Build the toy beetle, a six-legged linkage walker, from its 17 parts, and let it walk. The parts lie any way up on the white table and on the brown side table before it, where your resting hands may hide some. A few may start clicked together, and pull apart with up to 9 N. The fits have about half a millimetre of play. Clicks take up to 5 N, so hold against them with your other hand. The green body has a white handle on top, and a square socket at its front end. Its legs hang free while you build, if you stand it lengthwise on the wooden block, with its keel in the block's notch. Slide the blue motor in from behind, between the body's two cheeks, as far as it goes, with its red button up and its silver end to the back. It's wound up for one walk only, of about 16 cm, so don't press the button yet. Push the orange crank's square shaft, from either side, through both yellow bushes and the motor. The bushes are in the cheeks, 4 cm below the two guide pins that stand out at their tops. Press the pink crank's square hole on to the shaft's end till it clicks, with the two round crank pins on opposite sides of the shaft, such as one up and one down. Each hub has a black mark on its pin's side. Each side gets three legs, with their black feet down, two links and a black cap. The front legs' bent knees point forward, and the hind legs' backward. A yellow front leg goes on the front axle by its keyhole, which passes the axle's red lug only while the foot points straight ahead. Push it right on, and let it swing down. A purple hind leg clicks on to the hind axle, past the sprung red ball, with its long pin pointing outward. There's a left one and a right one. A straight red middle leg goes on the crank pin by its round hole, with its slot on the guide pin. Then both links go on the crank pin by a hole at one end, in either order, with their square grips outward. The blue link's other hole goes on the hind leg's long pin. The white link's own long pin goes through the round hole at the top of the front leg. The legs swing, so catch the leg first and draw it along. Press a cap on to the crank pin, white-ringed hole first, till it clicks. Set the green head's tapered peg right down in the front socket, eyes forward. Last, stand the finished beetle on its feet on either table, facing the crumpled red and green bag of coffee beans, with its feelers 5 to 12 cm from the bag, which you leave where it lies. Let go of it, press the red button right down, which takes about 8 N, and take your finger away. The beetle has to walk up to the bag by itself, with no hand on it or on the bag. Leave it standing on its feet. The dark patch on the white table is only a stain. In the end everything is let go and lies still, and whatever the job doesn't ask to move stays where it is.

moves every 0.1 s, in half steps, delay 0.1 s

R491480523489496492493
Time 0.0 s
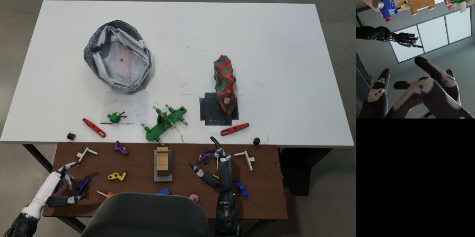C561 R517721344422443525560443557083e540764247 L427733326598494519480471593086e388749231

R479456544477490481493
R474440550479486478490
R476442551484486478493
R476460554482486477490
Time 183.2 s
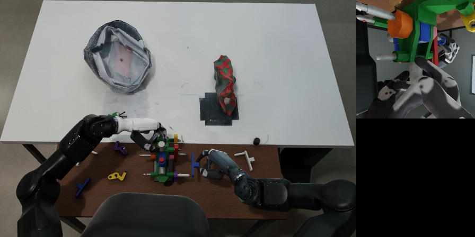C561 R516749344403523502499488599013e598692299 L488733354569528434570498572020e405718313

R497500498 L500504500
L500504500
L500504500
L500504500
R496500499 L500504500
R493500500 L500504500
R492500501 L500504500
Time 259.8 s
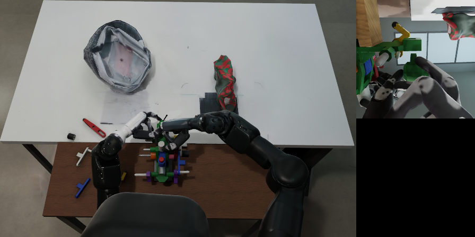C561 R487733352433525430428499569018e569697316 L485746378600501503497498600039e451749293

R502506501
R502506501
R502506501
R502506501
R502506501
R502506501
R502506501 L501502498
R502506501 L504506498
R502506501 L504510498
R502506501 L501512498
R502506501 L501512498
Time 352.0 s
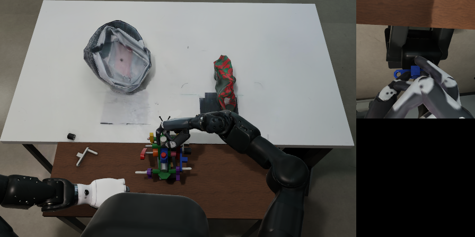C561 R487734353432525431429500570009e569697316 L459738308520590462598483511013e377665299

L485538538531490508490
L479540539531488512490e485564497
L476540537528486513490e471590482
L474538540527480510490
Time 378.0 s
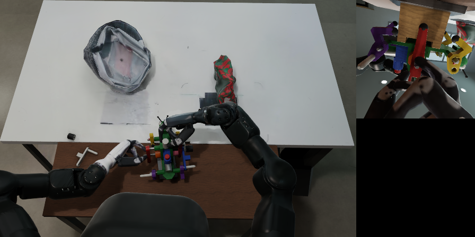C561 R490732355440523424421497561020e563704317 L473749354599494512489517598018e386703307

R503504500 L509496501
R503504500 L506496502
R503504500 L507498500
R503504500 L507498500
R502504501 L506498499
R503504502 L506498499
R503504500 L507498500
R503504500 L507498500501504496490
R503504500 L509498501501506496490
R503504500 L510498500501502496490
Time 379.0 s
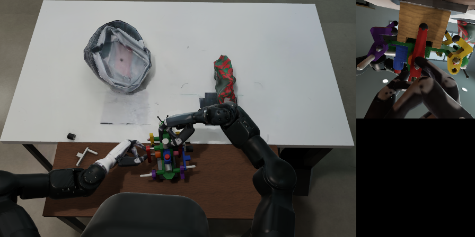C561 R490732355440523424421497561020e563704317 L474749354599493510491516598018e386703307

R503504500 L504498501502498494490
R503504500 L504498501501494496490
R502504501 L506500499500492500490
R503504500 L508498499499496504490
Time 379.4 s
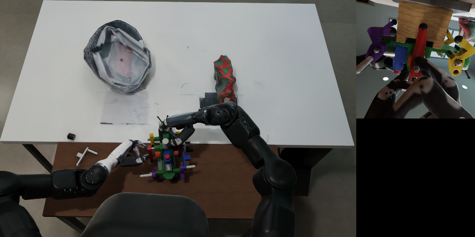C561 R490732355440523424421497561020e563704317 L475749355599491512490516598018e387704308

R503504500 L508498499499500509490
R503504500 L509496501498506506490
R503504500 L500500500500500500490
R503504500 L500500500500500500490
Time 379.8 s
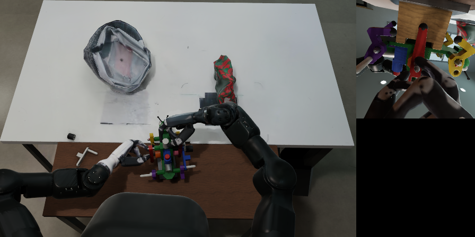C561 R490732355440523424421497562020e563704317 L476749355599494513489517598018e388704309

hold
R502504501
hold
R503504500 L502500501
R503504500 L506500502
L506500502
R503504500 L504500501
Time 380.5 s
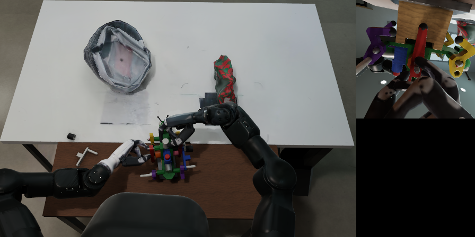C561 R490732355440523424421497562020e563704317 L477749355599494513489517598018e388704309

R503504500
hold
R502504501
hold
R503504500
R503504500
hold
R503504500
R503504500 L498500499
L497500500500500500518
R502504501 L498500499500500500518
L498500499500500500510
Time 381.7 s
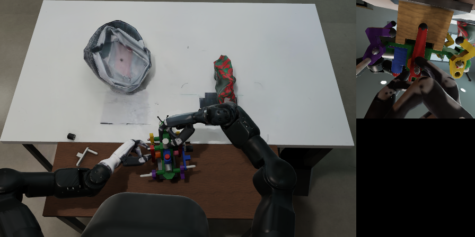C561 R490732355440523424421497562020e563704317 L477749355599494512489517598022e389704309

R503504500 L496502502
R503504500 L497500505
R502504501 L498500503
R503504500
R503504500
hold
R503504500
R503504500
R503504500
hold
R503504500
R502504501
R502504501 L472502497
R503504500 L446504493
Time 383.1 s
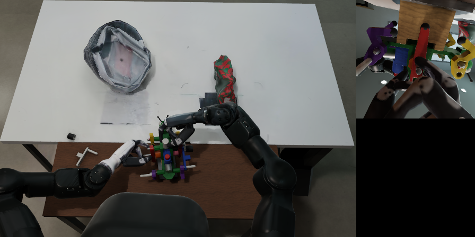C561 R490732355440523424421497562020e563704317 L477748354599494511490517598026e388703308

R503504500 L427504495
R503504500 L426506494500500503500
R503504500 L444490492506514502500
R502504501 L457478491510524503500
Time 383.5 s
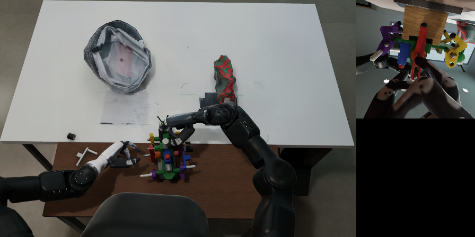C561 R490732355440523424421497562020e563704317 L467748352600494507494516599027e380700303

R503504500 L464472499517528504500
R503504500 L467470501518530506500
R502504501 L469474502518532506500
R503504500 L469478502520532507500
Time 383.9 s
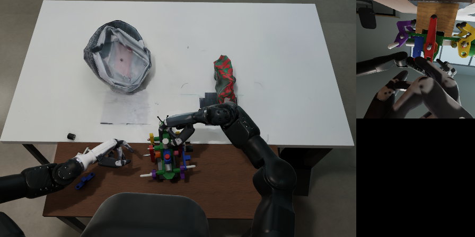C561 R490732355440523424421497562020e563704317 L461744350599497484516506598027e376695300

L472482502520530510500
R503504500 L473484500519528511500
R503504500 L473484500519528511500e493500493
L473484500521530512500e493506490
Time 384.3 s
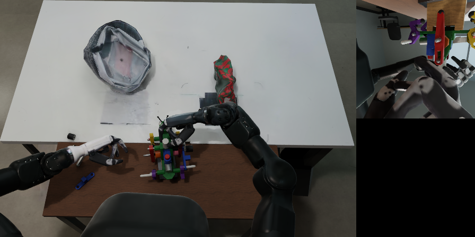C561 R490732355440523424421497562020e563704317 L456741349592507461539496592027e375692299

R502504501 L473486500521526512500
R503504500 L474492499521524515500
R503504500 L475492497523526516500
R502504501 L477488498524526517500e495504494
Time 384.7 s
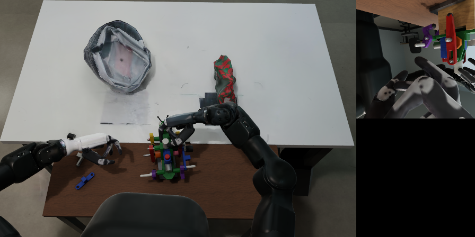C561 R490732355440523424421497561020e563704317 L451740347580523445558489581027e374692298

R503504500 L477490498523522519500e490518486
R503504500 L476494495523518519500
R503504500 L473502493522518521496
R503504500 L475500490524518522500e488522482
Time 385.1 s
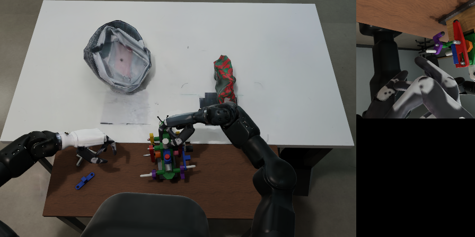C561 R490732355440523424421497561020e563704317 L446739347565546439573487567027e373693297

R503504500 L480502490525514520500
L480506486523514524500
R503504500 L477506488524510525500
R503504500 L477506491526508526500
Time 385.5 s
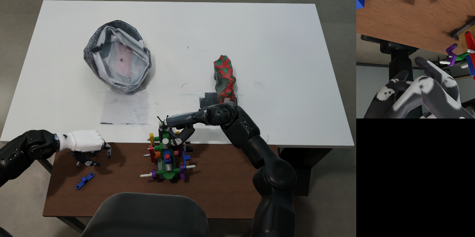C561 R490732355440523424421497561020e563704317 L441741344548566442582490557027e371694294

R502504501 L477506491526506526500
R503504500 L480506490527504527500
R503504500 L481510489527502527500
R502504501 L482514487527500524500
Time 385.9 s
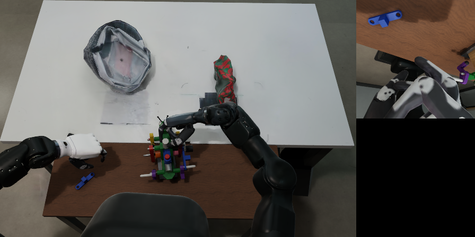C561 R490732355440523424421497561020e563704317 L435743343530584455585497553027e368691290

R503504500 L480518486524498525500
R503504500 L480524480524496525500
R503504500 L480528480523494526500
R503504500 L479534478521490525500
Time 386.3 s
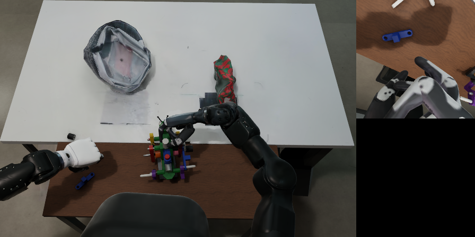C561 R490732355440523424421497561020e563704317 L431746343514596475583502556027e366690287

R503504500 L482536477523488524500
R503504500 L484540474521488522500
L487544473518488520500
R503504500 L493544475513488517500e509570491
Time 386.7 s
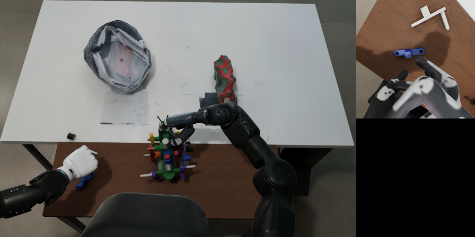C561 R490732355440523424421497562020e563704317 L424751342496600496575506565027e365695285

L498538479507492510500e508570486
R503504500 L501536481507492505500
R503504500 L498530486507492505500
R503504500 L500526486503494502500
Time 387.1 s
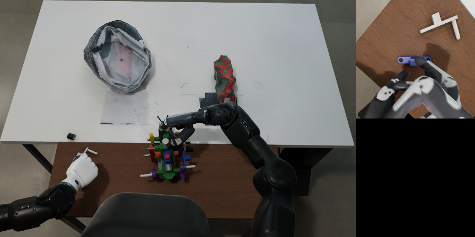C561 R490732355440523424421497562020e563704317 L422757340486599504570507571027e367705283

L501522488503496502500
R503504500 L500520490503496502500e507548476
L499518492505494503500e509552474
R502504501 L498522489503494502500
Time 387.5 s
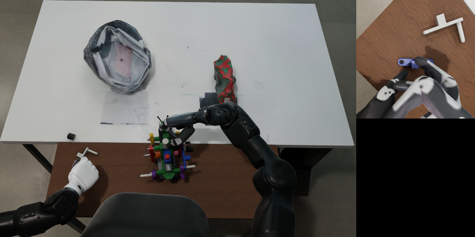C561 R490732355440523424421497562020e563704317 L421760339483598508567506574027e368713280

R503504500 L503518490
R503504500 L501510496e503524485
R503504500 Le502518487
R503502500 L500504497
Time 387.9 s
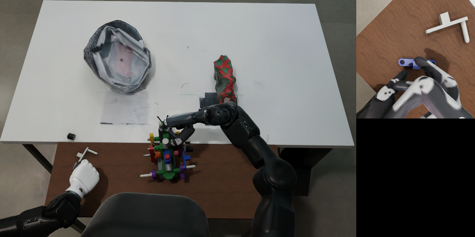C561 R490732355440523424421497562020e563704317 L421762338482598508566506575027e369718278

R502502501 L501502498
R503504500
R503504500
R503504500
R503504500
R503504500 L497512500
R503504500 L496524502
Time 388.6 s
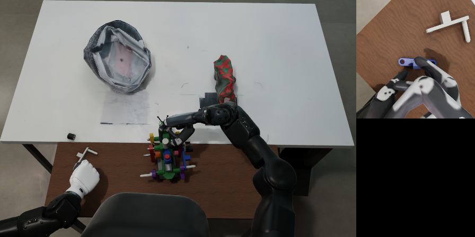C561 R490732355440523424421497562020e563704317 L421763338482598508566506575027e369720277

R503504500 L497528500e507534473
R503504500 L498524499e509540470
R503504500 L500522497
R503504500 L498520496
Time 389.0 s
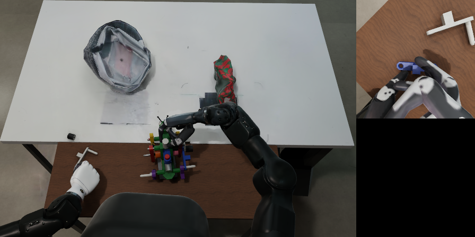C561 R490732355440523424421497562020e563704317 L420767338482598508566506575027e370724273

R502504501 L500516500
R503504500 L499516502e513534472
R503504500 L499516502e514540466
R503504500 L501514496
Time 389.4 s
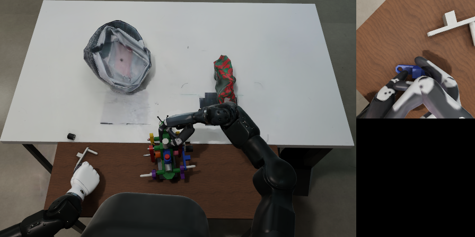C561 R490732355440523424421497562020e563704317 L419770339481598509566506575027e371728270

R503504500 L502510494500500497474
R503504500 L503502500503500500474
R503504500 L503500500500500500490
R503504500 L503502500498500499490
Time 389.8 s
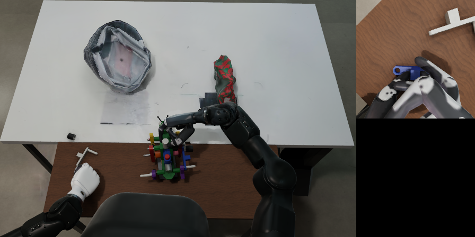C561 R490732355440523424421497562020e563704317 L419771339481598509566505575013e373731268

R502502501 L500500500500500500490
R503502500
R503504500
R503504500
R503504500
R503504500
R503504500
R503504500
R503502500
R503504500 L500474500
R503504500 L500446500498502499490
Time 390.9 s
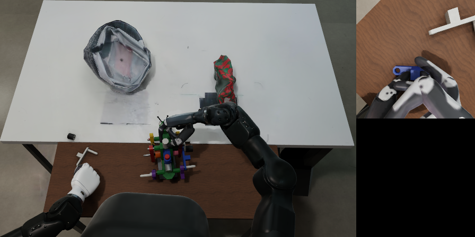C561 R490732355440523424421497562020e563704317 L420771338482598508565506575013e372730268

R503504500 L509424504495510489490
R503504500 L512412511493516483490e469438519
R503504500 L511410515492520480490e467428518
R502504501 L513414517491522479490
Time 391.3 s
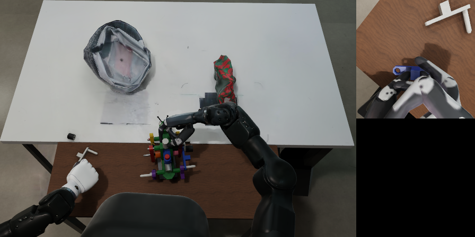C561 R490732355440523424421497562020e563704317 L423760337493600500572505569013e368722271

R503504500 L511424515489520477490
R503502500 L509430519487516476490
R503504500 L510438517486514475490
R503504500 L512442518486514475490
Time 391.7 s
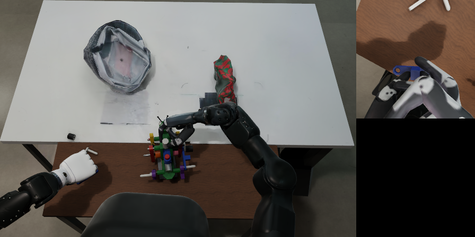C561 R490732355440523424421497562020e563704317 L427747337511598486582499557013e364710274

R503504500 L513448517484512474490
R503504500 L516450516483510473490
R503502500 L518456516483506473490e501464523
R503504500 L521458515484506471490e503468524
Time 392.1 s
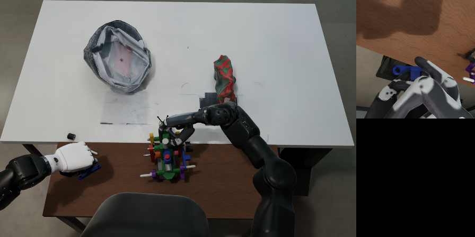C561 R490732355440523424421497562020e563704317 L431738338528591470586490551013e363704277

R504504501 L516464512480504473490
R503504500 L519466511478500472490
R503504500 L522474511477498474490
R503504500 L524480507475498473490
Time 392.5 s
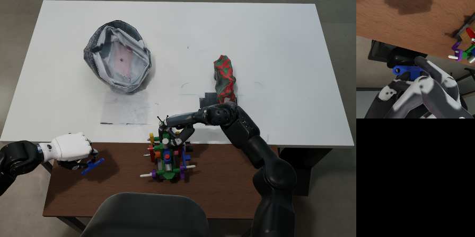C561 R490732355440523424421497562020e563704317 L435731339546578456583481552013e364700281

R503504500 L525484506475494473490
R503504500 L525488506476492475490
R503504500 L526496504475488477490
R503502500 L526498504472484477490
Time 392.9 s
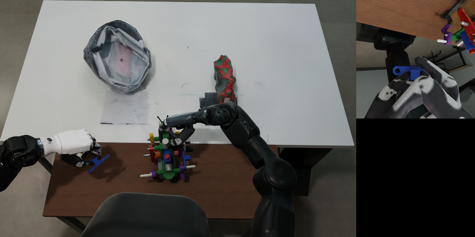C561 R490732355440523424421497562020e563704317 L440727340561558447576475560013e366703284

R503504500 L528502503474482479490
R504504501 L526508501475480480490
R504504501 L527514500474478481490
R503504500 L528516498473476483490e505534489
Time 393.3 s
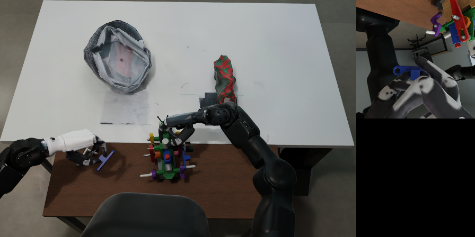C561 R490732355440523424421497562020e563704317 L445727342576538448563477574013e367707284

R503504500 L530520497475474487490
R503504500 L530520497478472486490
R503504500 L528524495478472489490
R503504500 L528530495479470492490
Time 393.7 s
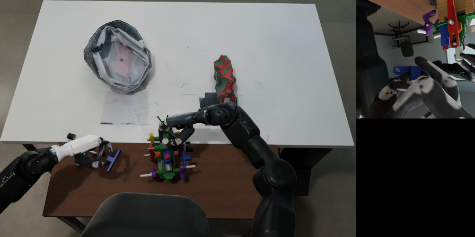C561 R490732355440523424421497562020e563704317 L449731342588523459544486588013e368712282

R503504500 L529532494479470495490
R503504500 L529534494481470496490e503506502
R503504500 L529538494481468499490e493442530
R504502501 L527546493482470504490
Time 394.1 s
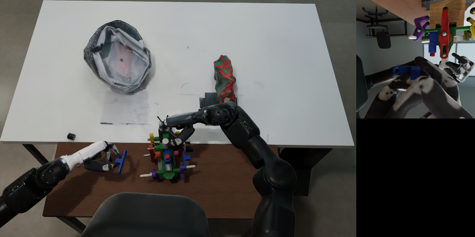C561 R490732355440523424421497562020e563704317 L455738343597512479521499598013e370714282

R503504500 L516540499489476512490
R503504500 L514530500494484508490
R503504500 L514522500497488505490
R503504500 L513520499495490504490e518482533
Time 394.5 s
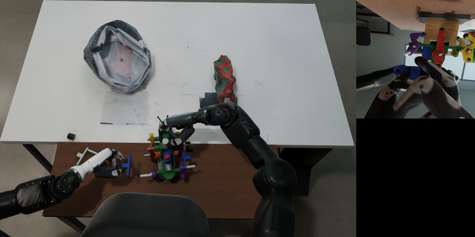C561 R490732355440523424421497562020e563704317 L457746342599515496503508600013e370704290

R503504500 L514518498495494504490e516484529
R503504500 L513508502499496502490
R503504500 L516504502500496500490
R503502500 L516508499500496500490
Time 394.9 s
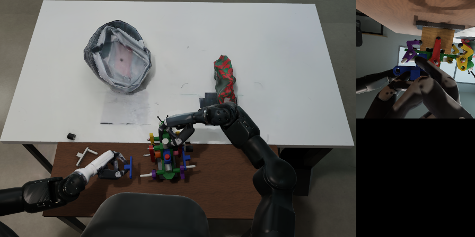C561 R490732355440523424421497562020e563704317 L459750343598517501497511599013e373701295

R503504500 L514512498499496502490e519486526
R504504501 L513512499496496502490e519480528
R504504501 L512500501
R503504500 L508494503
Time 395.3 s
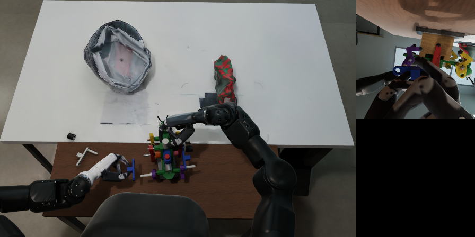C561 R490732355440523424421497562020e563704317 L460753342598519504493513599013e376701298

R503502500 L503496502
R503504500
R503504500
R503502500
R503504500
R503504500
R503502500
R503504500 L504496501503498500490
R503504500 L509492501504496501490
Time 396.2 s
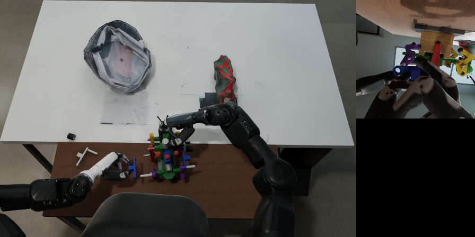C561 R490732355440523424421497562020e563704317 L461752343598518505493512599013e376700299

R502502501 L511496498
R503502500 L511500498e515478523
R502504501 L507500500e512474521
R502502501 L503496502
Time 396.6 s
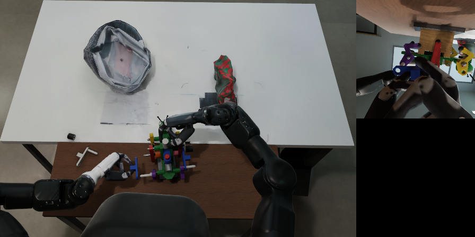C561 R490732355440523424421497562020e563704317 L463752342598518506491512599013e378699301

R503504500 L500496503
R502502501
R503504500
R502502501
R502502501
R502502501
R502502501 L504500501
R503504502 L509502501
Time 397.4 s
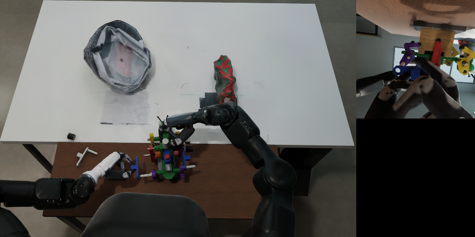C561 R490732355440523424421497562020e563704317 L463751343598518506492511599013e379698303

R502504501 L512502501
L512502501e520478524
R503504500 L510504500e523472526
R503502500 L510502503
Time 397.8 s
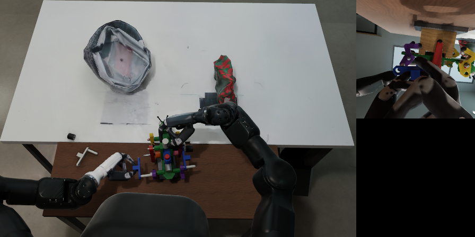C561 R490732355440523424421497561020e563704317 L465752342598518506491512599013e381697305

R503502500 L508500503
R502504501
R503504500
R503502500
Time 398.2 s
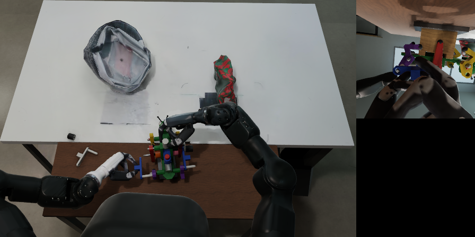C561 R490732355440523424421497562020e563704317 L466752343598518506492511599013e383695307

R503504500
R502504501
R504502501
R503504500
R502502501 L500500503498498499490
R503504500 L501498508496498499490
R503504500 L503496510494500498490e514472515
L503496510e516466519
R502502501 L505496511496502502490
